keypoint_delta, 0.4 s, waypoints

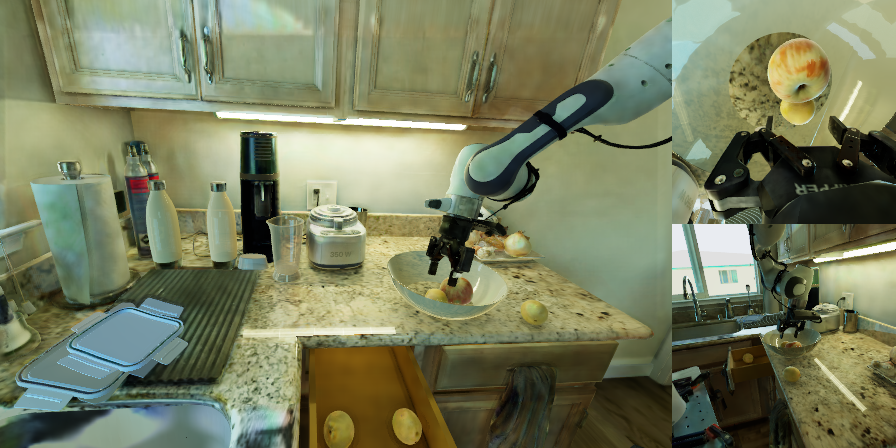R 292 351 632, -18 96 -22, 25 -17 -95, 74. Camera 439, 2 32 95, 100 -5 0

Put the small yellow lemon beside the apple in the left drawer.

R492561486500501502500502502
